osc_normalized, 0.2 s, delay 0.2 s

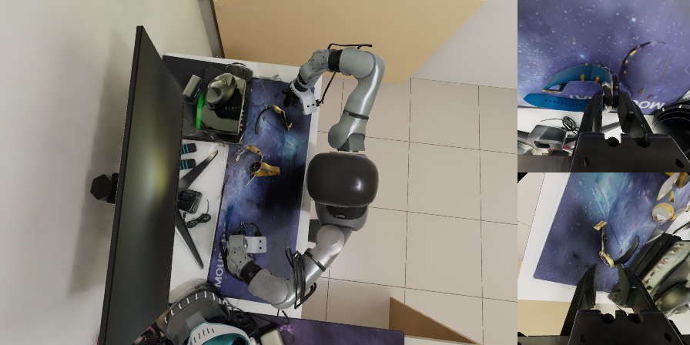R 167 -296 105, 23 21 -95, 79 52 31, 27. L 260 211 37, 4 9 -100, -19 98 8, 17. Camera 198 135 1058, 3 -18 -98, -99 -17 0

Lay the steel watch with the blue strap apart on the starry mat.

[0.000, 0.000, 0.000, 0.000, 0.000, 0.000, 0.31, 0.000, -0.004, -0.001, -0.008, -0.009, 0.009, -0.07]
